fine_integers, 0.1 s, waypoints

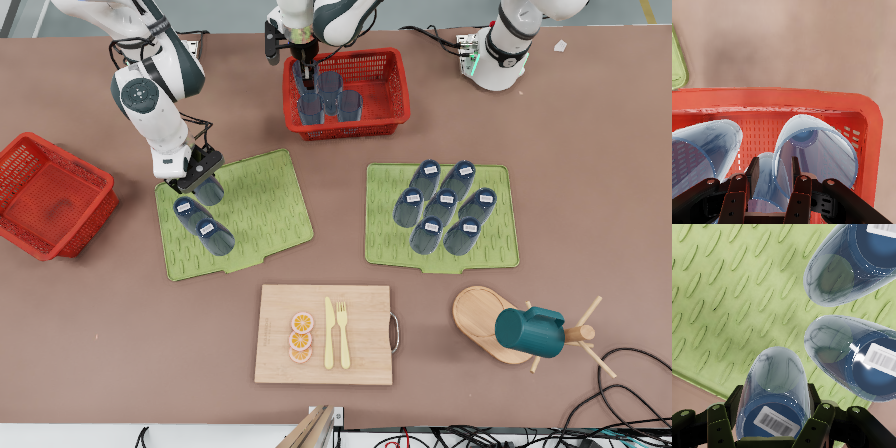R 409 -325 91, 1 -1 -100, 73 -68 1, 67. L 104 -42 116, 0 2 -100, -100 -7 0, 36. Camera 891 64 1040, -35 -3 -93, 0 100 -3
40873,-32511,9074,28662,12500,52,6680,10365,-4194,11575,-22847,21318,222,3646

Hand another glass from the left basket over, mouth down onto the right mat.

41038,-32468,9215,28594,12480,67,8039,10300,-5184,10886,-22962,21442,17,3258
